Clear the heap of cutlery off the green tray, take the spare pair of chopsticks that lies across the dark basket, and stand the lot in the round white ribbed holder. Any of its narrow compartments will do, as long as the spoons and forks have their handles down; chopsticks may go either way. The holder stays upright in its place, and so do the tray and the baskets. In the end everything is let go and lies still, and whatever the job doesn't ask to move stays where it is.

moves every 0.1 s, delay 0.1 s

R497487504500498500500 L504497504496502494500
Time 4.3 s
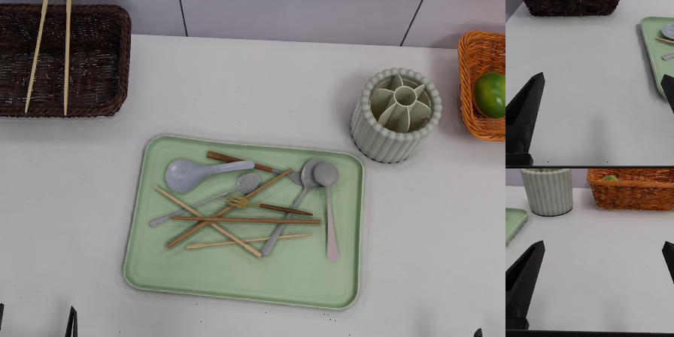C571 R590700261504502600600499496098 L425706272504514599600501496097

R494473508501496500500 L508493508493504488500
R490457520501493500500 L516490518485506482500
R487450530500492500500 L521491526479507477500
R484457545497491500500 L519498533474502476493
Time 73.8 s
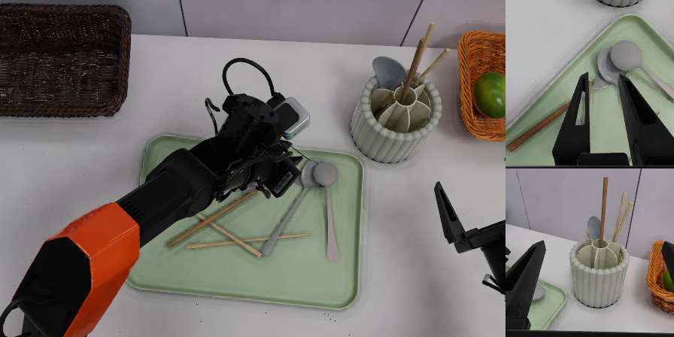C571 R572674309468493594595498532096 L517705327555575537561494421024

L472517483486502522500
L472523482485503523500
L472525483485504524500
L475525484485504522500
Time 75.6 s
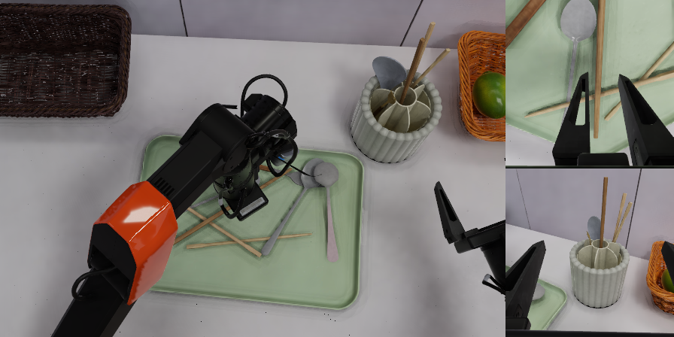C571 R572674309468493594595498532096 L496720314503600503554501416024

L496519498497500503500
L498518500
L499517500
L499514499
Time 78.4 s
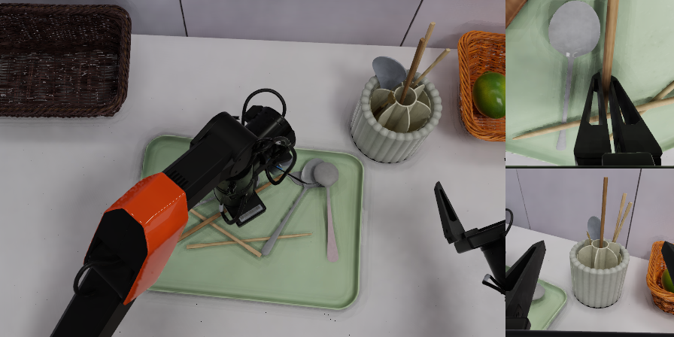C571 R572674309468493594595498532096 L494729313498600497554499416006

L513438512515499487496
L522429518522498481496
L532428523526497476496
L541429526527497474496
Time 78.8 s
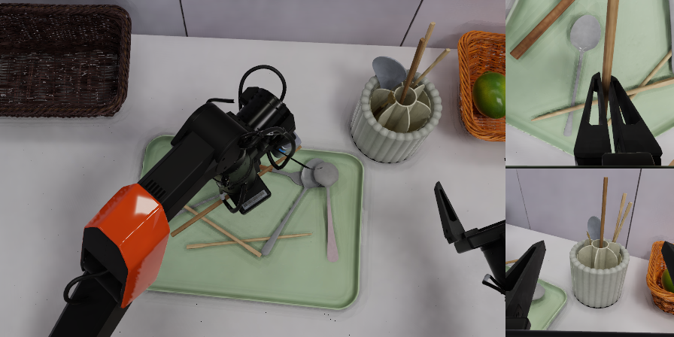C571 R572674309468493594595498532096 L500713318514598513556503417006

L543432526525497474496
L544435527523497473496
L543439527521497473496
L542440526521497474496
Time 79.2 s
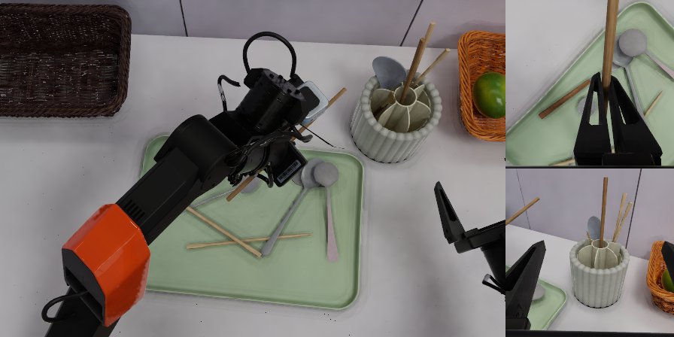C571 R572674309468493594595498532096 L518692330544580541562506422006

L536446521519498476496
L530451517517498478496
L526454516516498478496
L528452517517498477496
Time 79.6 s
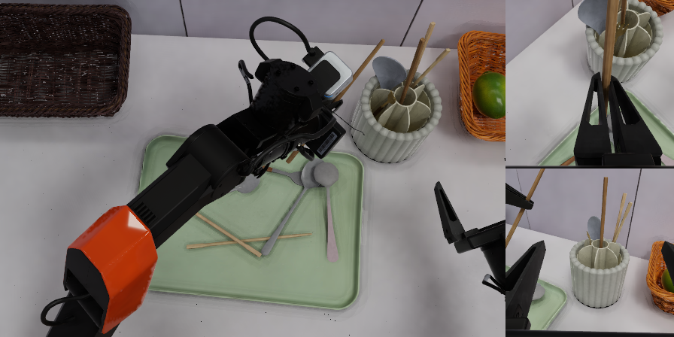C571 R572674309468493594595498532096 L534678339564552557565502424006

L528455517517499476496
L529459519517499476496
L526475519515499479496
L526485519514499482496
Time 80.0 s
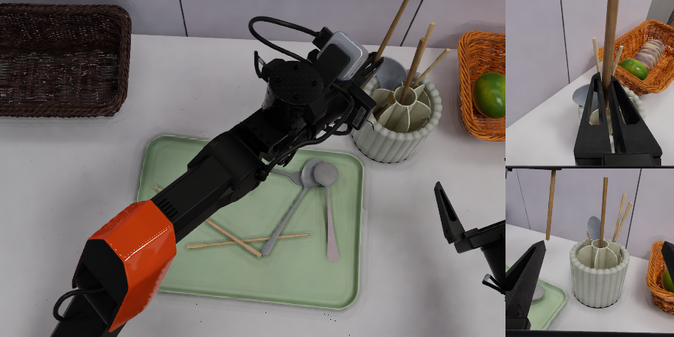C571 R572674309468493594595498532096 L545663346574516565566497425006

L520491515510500486496
L514494511508500489496
L506493505505499494496
L500489501502499497496
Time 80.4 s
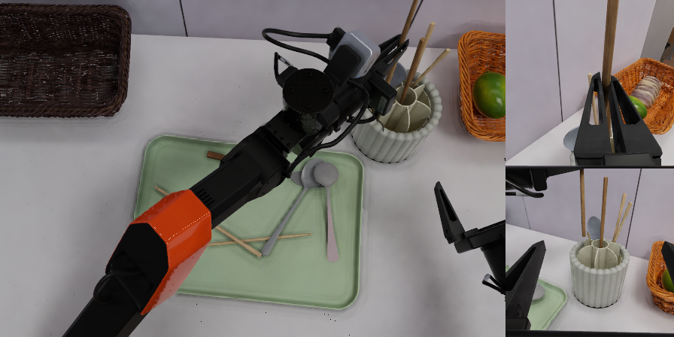C571 R572674309468493594595498532096 L553664352576497565565494424006

L498484498502499497496
L496478497503499496496
L496479496502500497496
L496479496502500497496
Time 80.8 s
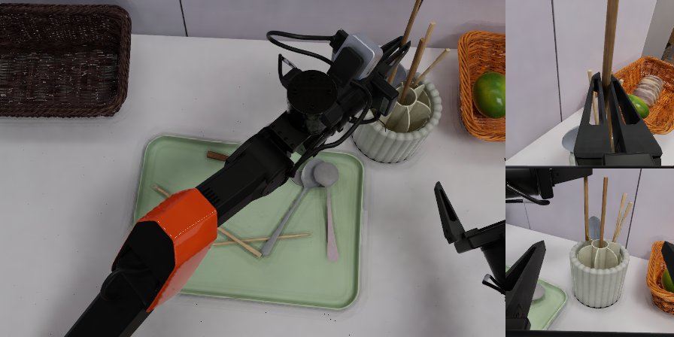C571 R572674309468493594595498532096 L554665353576497565565494424006

L496482497502499497496
L497488498
L499495499
hold
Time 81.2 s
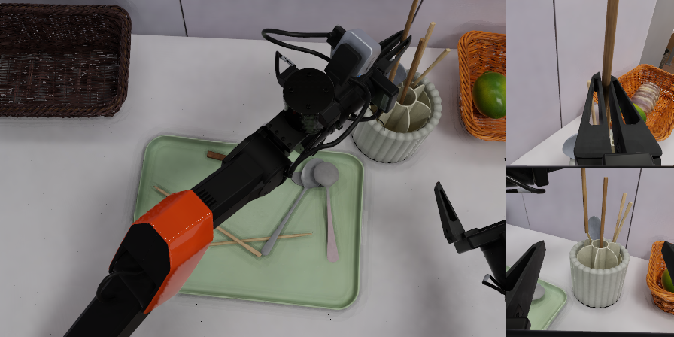C571 R572674309468493594595498532097 L553661352575494566565494425006

hold
hold
L497506499499500501496
L494512498499500502496
L494517498499500501496
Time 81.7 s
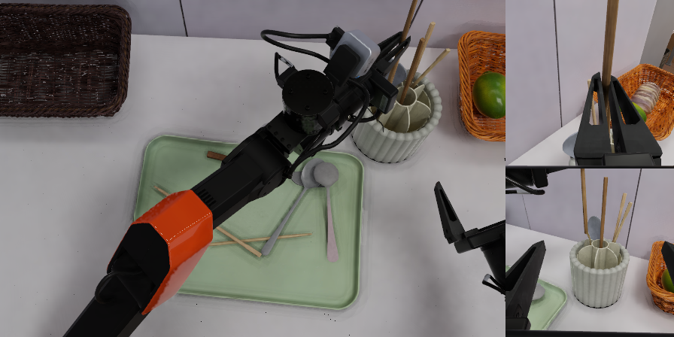C571 R572674309468493594595498532097 L553662352575495566566494425006

L493517499500500498496
L494519499500500497496
L496523500500500497496
L496526500500500497496
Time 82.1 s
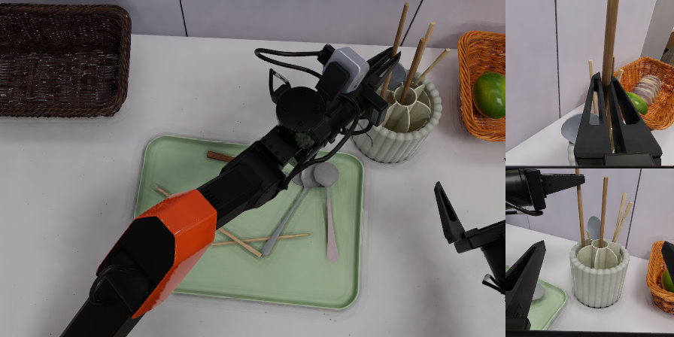C571 R572674309468493594595498532097 L551670351575493566565492425006

L496531501500500497496
L497535502499500497496
L498538503499500498496
L500545503497500500496
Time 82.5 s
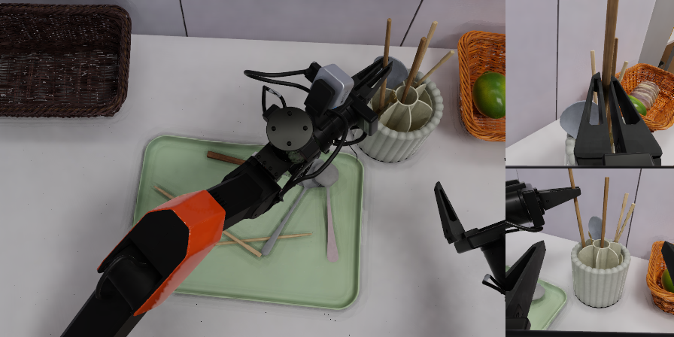C571 R572674309468493594595498532097 L550674350574484566564488425006

L501549503496500501496
L500537503
L500528502500499499496
L499516502
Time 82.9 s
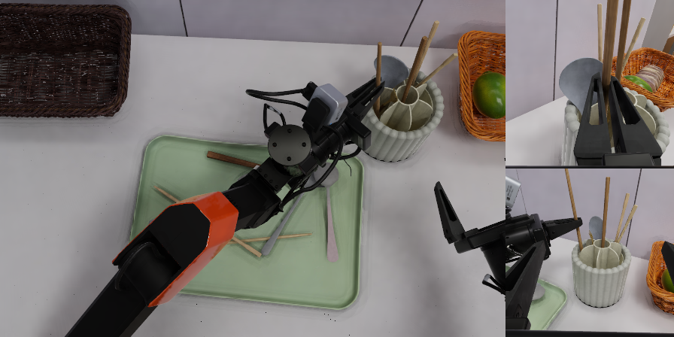C571 R572674309468493594595498532097 L550689350574486566564486425006

L499510502
L499506502
L499503501
L499502501
